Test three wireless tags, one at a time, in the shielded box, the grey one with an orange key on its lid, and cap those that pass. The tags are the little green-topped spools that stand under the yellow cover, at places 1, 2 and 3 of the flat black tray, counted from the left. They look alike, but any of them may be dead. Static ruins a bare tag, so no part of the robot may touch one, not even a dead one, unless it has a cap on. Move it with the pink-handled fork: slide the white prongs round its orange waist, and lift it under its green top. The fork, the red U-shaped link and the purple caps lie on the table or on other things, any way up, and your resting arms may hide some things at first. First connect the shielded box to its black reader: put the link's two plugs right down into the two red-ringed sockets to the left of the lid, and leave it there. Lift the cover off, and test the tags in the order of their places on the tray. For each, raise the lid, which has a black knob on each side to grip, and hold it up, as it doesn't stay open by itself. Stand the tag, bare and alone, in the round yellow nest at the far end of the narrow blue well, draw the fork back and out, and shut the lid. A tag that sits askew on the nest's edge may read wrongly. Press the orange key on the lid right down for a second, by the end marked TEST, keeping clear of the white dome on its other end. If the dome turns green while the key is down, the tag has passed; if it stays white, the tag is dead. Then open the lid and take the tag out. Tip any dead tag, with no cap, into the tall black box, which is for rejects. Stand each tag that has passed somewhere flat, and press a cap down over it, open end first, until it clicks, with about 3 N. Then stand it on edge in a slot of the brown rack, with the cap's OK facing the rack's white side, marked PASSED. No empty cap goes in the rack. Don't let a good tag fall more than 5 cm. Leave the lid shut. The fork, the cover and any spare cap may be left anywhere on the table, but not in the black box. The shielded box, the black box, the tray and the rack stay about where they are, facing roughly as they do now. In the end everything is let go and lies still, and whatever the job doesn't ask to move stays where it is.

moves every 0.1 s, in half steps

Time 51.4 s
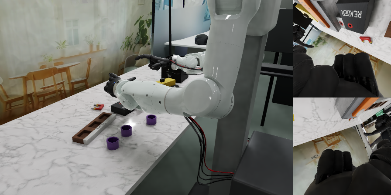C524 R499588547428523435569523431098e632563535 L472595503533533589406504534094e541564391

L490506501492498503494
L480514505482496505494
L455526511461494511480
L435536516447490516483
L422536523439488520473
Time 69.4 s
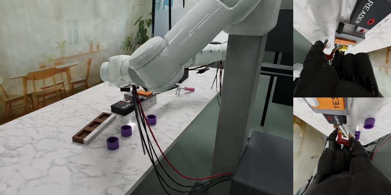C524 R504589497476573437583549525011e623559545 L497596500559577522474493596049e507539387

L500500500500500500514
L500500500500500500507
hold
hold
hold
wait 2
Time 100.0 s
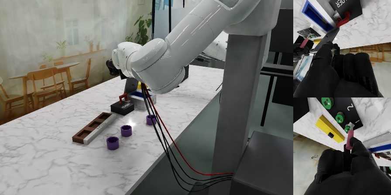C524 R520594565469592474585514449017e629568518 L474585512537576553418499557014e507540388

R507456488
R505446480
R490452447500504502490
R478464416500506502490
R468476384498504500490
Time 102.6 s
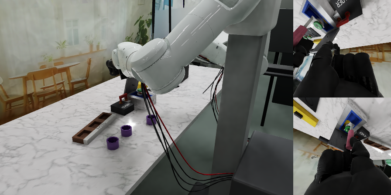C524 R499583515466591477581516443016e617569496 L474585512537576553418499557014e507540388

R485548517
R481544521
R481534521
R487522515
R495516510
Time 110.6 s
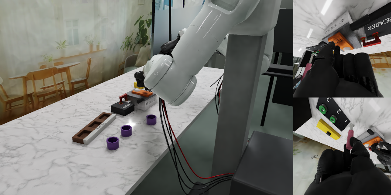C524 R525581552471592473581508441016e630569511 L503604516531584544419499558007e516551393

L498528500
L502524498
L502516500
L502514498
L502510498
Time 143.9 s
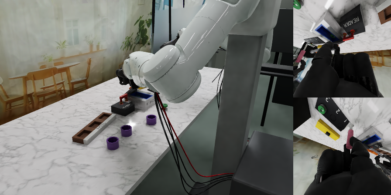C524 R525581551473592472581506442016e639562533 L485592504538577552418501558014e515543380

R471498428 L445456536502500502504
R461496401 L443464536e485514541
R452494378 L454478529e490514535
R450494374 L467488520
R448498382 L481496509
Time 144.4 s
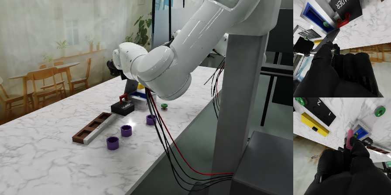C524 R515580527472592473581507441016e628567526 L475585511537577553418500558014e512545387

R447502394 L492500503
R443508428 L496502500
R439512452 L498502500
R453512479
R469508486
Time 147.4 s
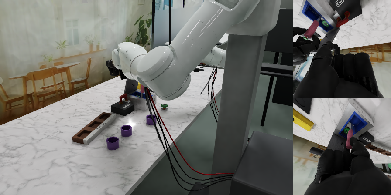C524 R495595518469592475581512443016e615569520 L474585511537576553418500558014e511545388

R506472496
R517472487
R527474480
R527464480
R519448485
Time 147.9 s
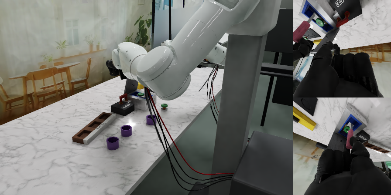C524 R500587515469592475581511443016e616569519 L474585511537576553418500558014e511545388

R509450493
R502460494
R502480496
R500490498
hold
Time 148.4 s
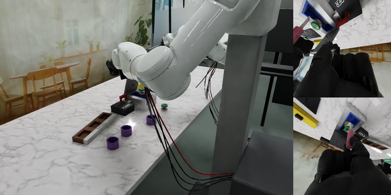C524 R501581514469591475581512443016e616569520 L474585511537576553418500558014e511545388

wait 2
R512496507
R523492514
R552486534
R573480549
R574462563500504500490
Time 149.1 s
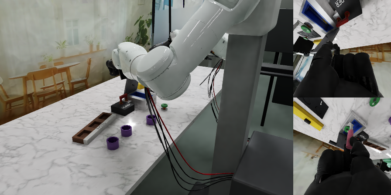C524 R511577521469591474581512443016e624568524 L474585511537576553418500558014e511545388

R566448567500506500490
R547424571502512502490
R537410575502514500490
R527406578502516502490
R524412588502518504490
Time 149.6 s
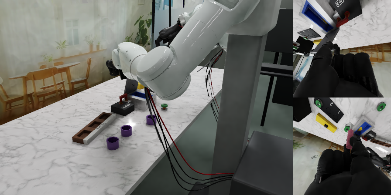C524 R522558538467592477575511435016e625565531 L474585511537576553418500558014e511545388

R530434594502520504490
R533448604502522502490
R539472611502524500490
R540484621502526502490e528482534
R542498623500526500490e536480533
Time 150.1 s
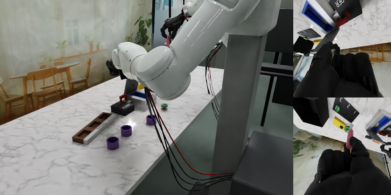C524 R531549564462591484562512423016e626563538 L474585511537576553418500558014e511545388

R546502625500528498490
R546502623500528498490
R546502621500528500490
R544504621500526500490
R544508621500526500490e518480527
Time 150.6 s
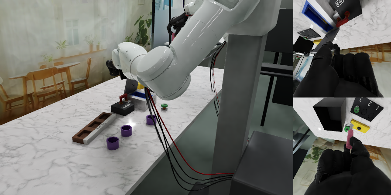C524 R541550593460591493543512411016e630560543 L474585511537576553418500558014e511545388

R544518619500526500490e518482525
R546526617500526498490
R537542601496522498490
R528550590494516498490
R516562565488510495490
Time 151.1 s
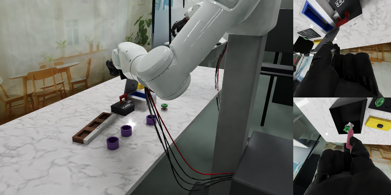C524 R549559618460592498527509404016e631557547 L474585511537576553418500558014e511545388

R507568547484506495490
R495566538482502495490
R492564536478500495490
R491550540472500492490
R491538543466502492490
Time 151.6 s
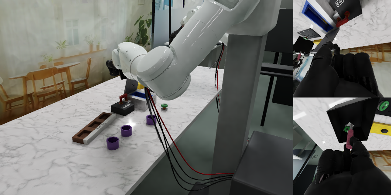C524 R548574627465591479526488404016e624553553 L474585511537576553418500558014e511545388

R489526549463502489490
R489520549461502489490
R489514549461502489490
R487514547461500489490
R490510535470500494490
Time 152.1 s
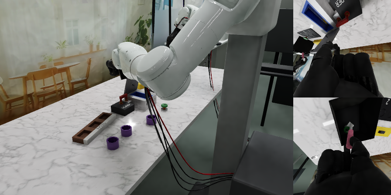C524 R545579638474583450524456414016e606537566 L474585511537576553418500558014e511545388

R492502524480502497490
R499502512490502497490
hold
hold
hold
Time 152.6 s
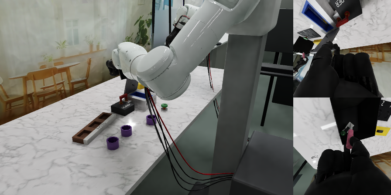C524 R544580641474580445522450417016e601530570 L474585511537576553418500558014e511545388

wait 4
R500488496504500500490
R503478490508500503490
R505452480514500505490
R512434475520502505490
R512418469526500508490
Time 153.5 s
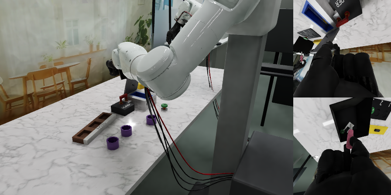C524 R545569636472584454523460411016e608537567 L474585511537576553418500558014e511545388

R512416465528500508490
R513416463528498508490e565518494
R513418461526498506490e566506500
R514448435524484506490
R508474406518470507490
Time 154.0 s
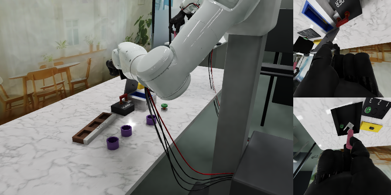C524 R547551623468590470533481407016e623543563 L474585511537576553418500558014e511545388

R511496391516462507490
R510500384515460509490e589524460
R510508386513460509490e591516458
R515514393516462507490
R511534404512466507490
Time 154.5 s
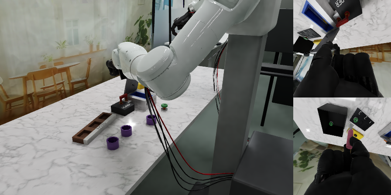C524 R548552596470591472564497423016e640550552 L474585511537576553418500558014e511545388

R508550416510472505490
R508576434506478502490
R508592446504482502490
R509610457502488502490
R507618460502488500490
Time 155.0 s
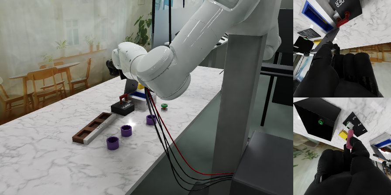C524 R548572583471592474576505436016e650556535 L474585511537576553418500558014e511545388

R507616462500490500490e535500450
R506608466498492500490e529498464
R507574478498494498490
R507544488
R502514498
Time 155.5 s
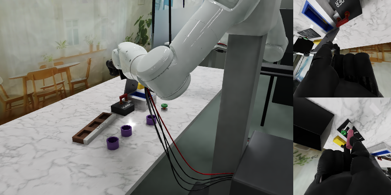C524 R549590578472592472580506440016e655557528 L474585511537576553418500558014e511545388

R502508498
hold
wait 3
R498512500
R496524502
R496530502
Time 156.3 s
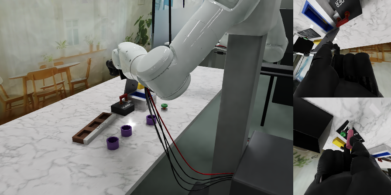C524 R549593578473592472580505440016e654557528 L474585511537576553418500558014e511545388

R494528504
R487516507
R483506513
R475498520
R470500524502500502490
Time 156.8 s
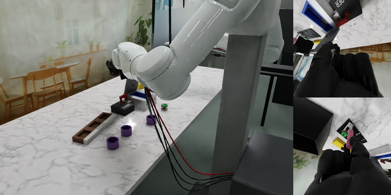C524 R545597581472592472580505440016e651558530 L474585511537576553418500558014e511545388

R470498522
R477498518
R487498511
R496500504
R502496500502500502490
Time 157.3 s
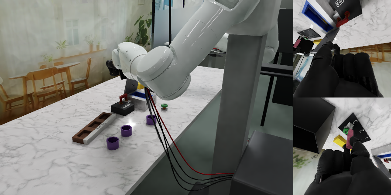C524 R541596584471592472580507440016e648559532 L474585511537576553418500558014e511545388

R502492500
R506480498504500504490
R508466497506500506490
R505454488504500504490
R501444484
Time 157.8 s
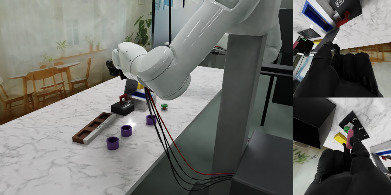C524 R542591582469592474580510440016e650558531 L474585511537576553418500558014e511545388

R479452454
R461466427
R443480398
R437480391500496504490
R435482387500494504490e467518486
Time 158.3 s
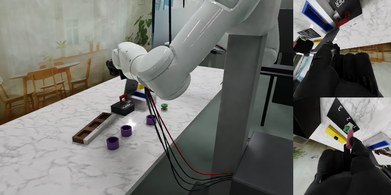C524 R532584562469592476579511440016e645562526 L474585511537576553418500558014e511545388

R435482387e459518487
R435482387
R434480385498494502490
R435480387498494502490
R435482389
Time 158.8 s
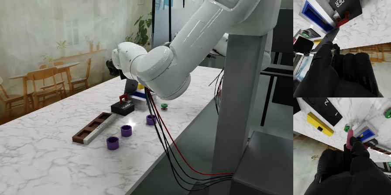C524 R517581536469592475581511442016e632567521 L474585511537576553418500558014e511545388

R437488399
R438494408
R441500428
R442506438
R459506461
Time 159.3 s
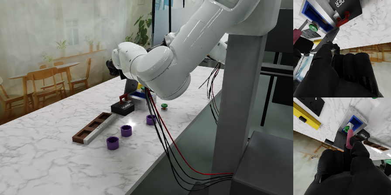C524 R502581517469592474581511443016e618569514 L474585511537576553418500558014e511545388

R472504474
R487500491
R494498498
hold
hold
R498510502
